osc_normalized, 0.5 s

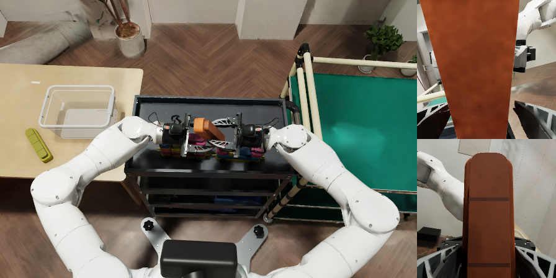R 452 -13 369, 4 100 -1, 98 -4 20, 42. L 458 -19 329, -5 -100 0, -97 5 -22, 59. Camera 8 -3 1199, 45 0 -89, 4 -100 3

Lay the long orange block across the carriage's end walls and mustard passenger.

[-0.004, -0.042, -0.001, 0.000, 0.000, 0.000, 1.00, 0.005, 0.083, 0.001, 0.009, 0.001, -0.012, -0.66]
